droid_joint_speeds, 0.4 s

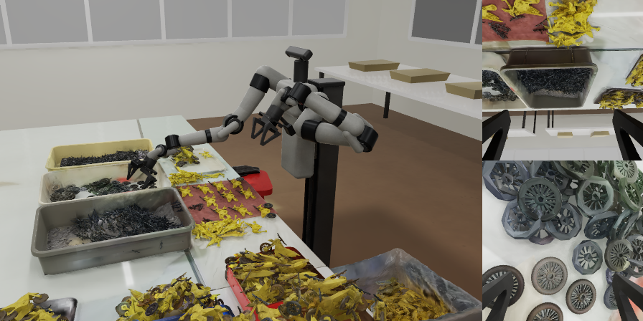R joints -27 -9 15 -56 -63 23 -43, 680 -213 35, 59 7 -80, 60 -70 38, 89. L joints 52 81 115 -139 22 -68 -90, 274 252 337, 56 2 -83, 0 100 2, 89. Camera 854 1709 825, -31 -89 -34, -94 33 0

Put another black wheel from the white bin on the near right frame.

[0.01, 0.00, 0.02, 0.07, 0.02, -0.07, 0.05, 0.00, 0.00, 0.00, 0.00, 0.00, 0.00, 0.00, 0.00, 0.01]
